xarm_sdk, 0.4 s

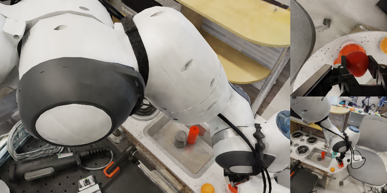R 546 -380 79, -2 0 -100, -65 76 1, 40. Camera 181 -373 856, 39 42 -82, 73 -68 0
arm.set_servo_cartesian([545.7, -380.2, 79.3, 179.5, -0.8, -139.6])
arm.set_gripper_position(387)

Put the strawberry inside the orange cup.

arm.set_servo_cartesian([549.6, -381.3, 79.6, 179.6, -0.6, -139.6])
arm.set_gripper_position(0)
